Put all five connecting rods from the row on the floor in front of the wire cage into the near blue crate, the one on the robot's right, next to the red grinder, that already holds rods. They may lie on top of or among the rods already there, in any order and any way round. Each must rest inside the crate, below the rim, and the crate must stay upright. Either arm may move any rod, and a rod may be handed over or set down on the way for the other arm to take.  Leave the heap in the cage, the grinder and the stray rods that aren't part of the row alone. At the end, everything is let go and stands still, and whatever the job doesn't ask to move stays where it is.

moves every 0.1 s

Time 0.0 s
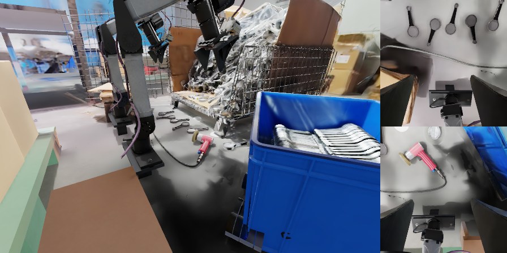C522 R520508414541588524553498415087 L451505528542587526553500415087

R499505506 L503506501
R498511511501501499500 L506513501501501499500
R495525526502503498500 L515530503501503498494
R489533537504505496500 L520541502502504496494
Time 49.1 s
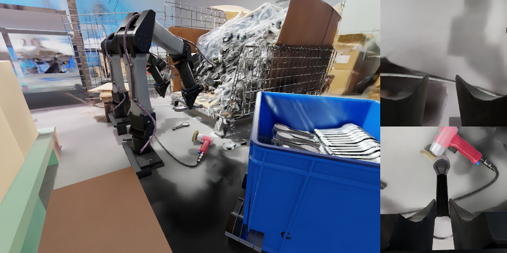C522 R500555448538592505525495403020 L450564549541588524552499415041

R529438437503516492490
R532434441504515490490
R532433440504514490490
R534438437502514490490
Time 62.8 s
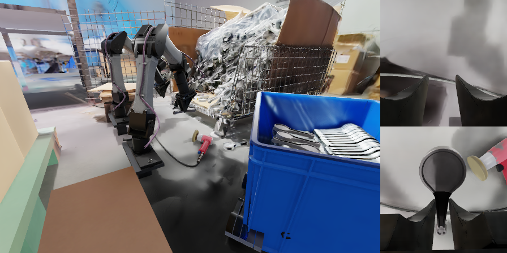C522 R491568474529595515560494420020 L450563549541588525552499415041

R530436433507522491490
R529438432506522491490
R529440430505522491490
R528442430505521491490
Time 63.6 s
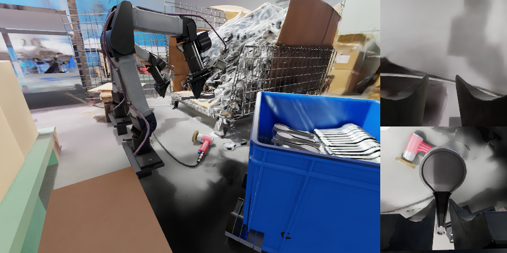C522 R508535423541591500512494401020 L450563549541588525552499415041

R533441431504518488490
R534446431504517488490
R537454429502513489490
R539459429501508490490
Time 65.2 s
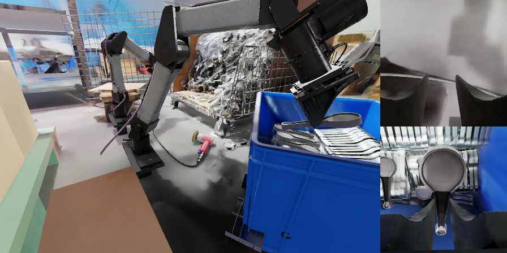C522 R571534339554581476463497407020 L450563549541588525552499415041

R505571496504500506490
R503574497504500507490
R503567497504500507490
R502558497503500506490
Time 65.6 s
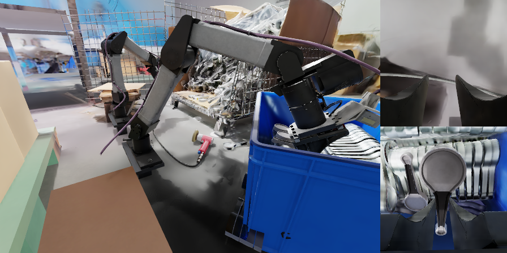C522 R573558339547586479463498407020 L450563549541588525552499415041

R501543497503500505490
R499532498502500504490
R500519498501500502490
R500511497501500501490
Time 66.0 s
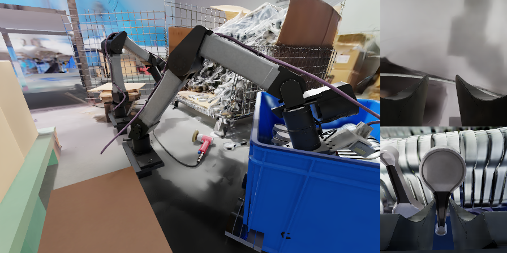C522 R572574339541590482464498407020 L450563549541588525552499415041

R502503497
R502498497
R503495496
R503494496
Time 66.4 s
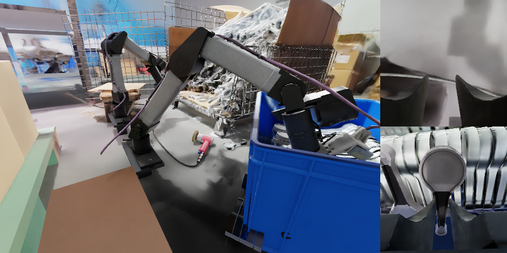C522 R571575339539590483464498407020 L450563549541588525552499415041

R503494496
R503494496
R503494496
R503494497
R504494498
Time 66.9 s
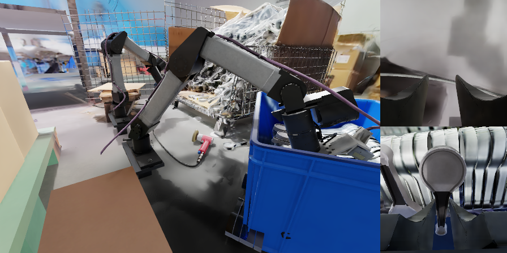C522 R571575339540590483464498407020 L450563549541588525552499415041

R504494499
R504494499
R504494499
R503495499
R503495499
R501497500
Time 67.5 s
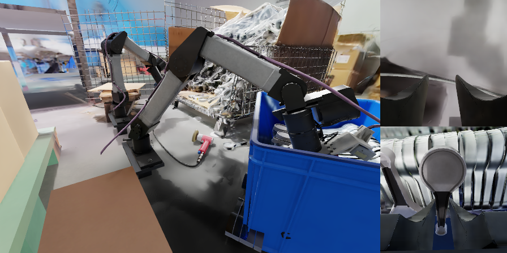C522 R572574338541590483464498407020 L450563549541588525552499415041

R501497500
hold
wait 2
R500499500500500500522
R500499500500500500522
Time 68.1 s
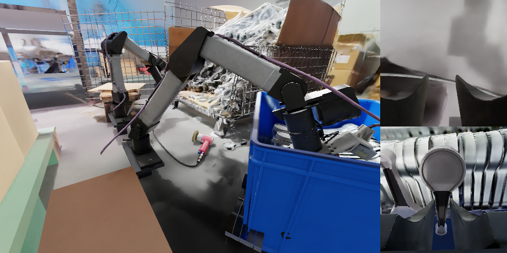C522 R572574338541589482464498407031 L450563549541588525552499415041

R500499500500500500519
R498501501
R498501501
R498501501
R498501501
R500489500499500498500
R501476500498500496500
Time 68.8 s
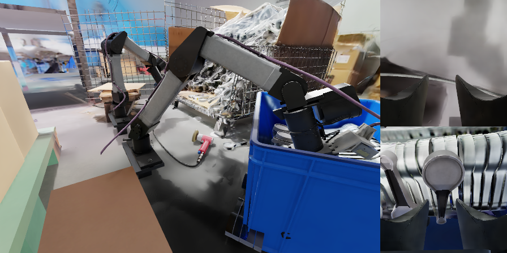C522 R573573338542589482464498407040 L450563549541588525552499415041

R500461500497500495500
R498448501497500494500
R499425500496500491500
R498408501496500490500
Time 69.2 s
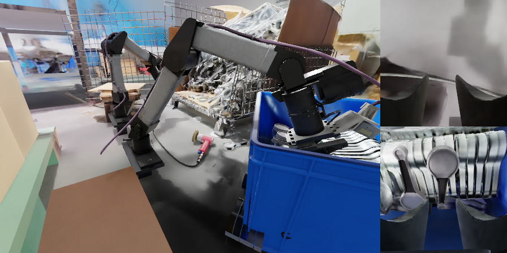C522 R571559339544588481464498407040 L450563549541588525552499415041

R499402501495500489500
R499404500495500488500
R499423501496500491500
R498439501497501493500
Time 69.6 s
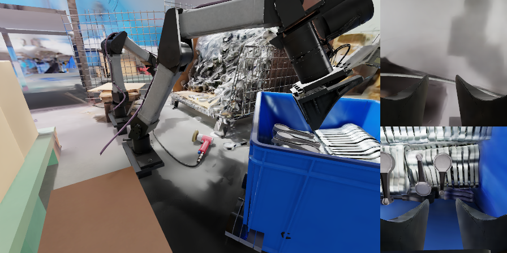C522 R570532339551583478464498407040 L450563549541588525552499415041

R500460500498500495500
R501480499
R502500499
R504512498501500503500
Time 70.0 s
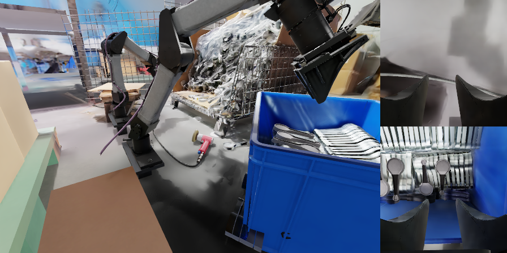C522 R569517340558578476463498407040 L450563549541588525552499415041

R504516498502500503500
R503515498501500503500
R503515499501500503500
R503515498501501503500
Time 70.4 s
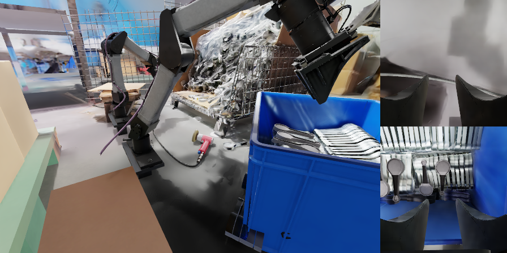C522 R569517340558578476463498407040 L450563549541588525552499415041

R502515499502501504500
R501513499501501503500
R501508499
hold
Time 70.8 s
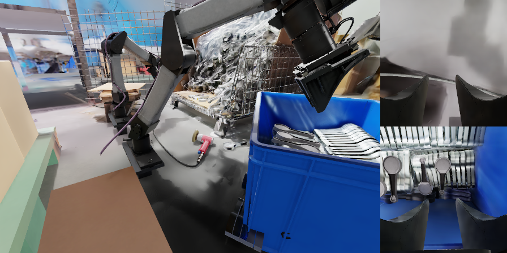C522 R570522339555580477464498407040 L450563549541588525552499415041

R500497500
R500497500
R500497500
R499497501
R499497501
R499497501
R499497500
R499497500
R499497500
R499497500
R499497500
R499497500
R499497500
R499497500
R499497501
R499497501
R499498500
R499498500
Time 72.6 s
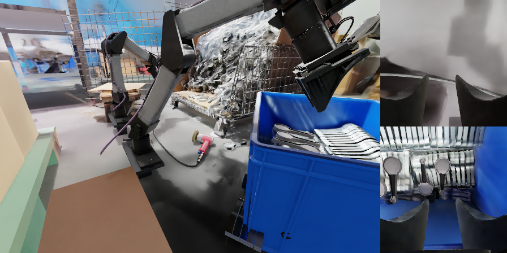C522 R570521339555580477463498407040 L450563549541588525552499415041

hold
hold
hold
hold
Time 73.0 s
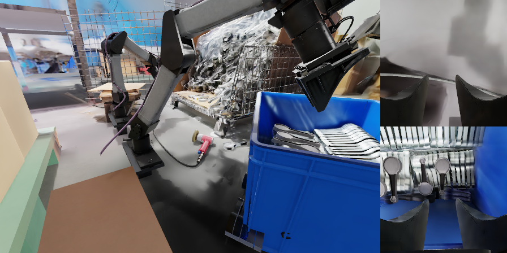C522 R570521339555580477463498407040 L450563549541588525552499415041

done
